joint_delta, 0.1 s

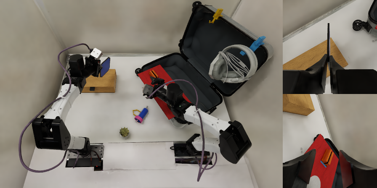R joints 37 68 37 23 -8 -54, 321 -62 245, 69 71 -13, 50 -34 80, 50. L joints -4 79 65 -7 20 16, 424 220 263, 84 -42 -34, -48 -87 -13, 4. Camera -180 5 950, 52 -2 -86, -2 -100 2

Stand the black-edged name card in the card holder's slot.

R524527488607513447501 L491526532462533350496
